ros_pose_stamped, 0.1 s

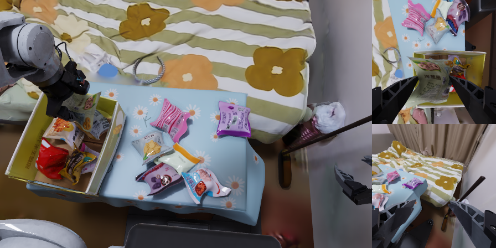R 259 -399 226, 75 34 -57, 42 -91 0, 79. L 361 336 237, -3 -5 -100, -99 12 2, 68. Camera 91 15 881, 35 3 -94, 9 -100 0
right_pose: {position: {x: 0.2594, y: -0.3987, z: 0.2263}, orientation: {x: -0.867, y: -0.190, z: -0.451, w: 0.096}}
right_gripper: {position: 0.0788}
left_pose: {position: {x: 0.3612, y: 0.3363, z: 0.2374}, orientation: {x: 0.665, y: -0.746, z: 0.008, w: 0.027}}
left_gripper: {position: 0.0679}

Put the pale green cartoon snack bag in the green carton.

left_pose: {position: {x: 0.3630, y: 0.4001, z: 0.2013}, orientation: {x: 0.672, y: -0.741, z: 0.004, w: 0.009}}
left_gripper: {position: 0.0655}
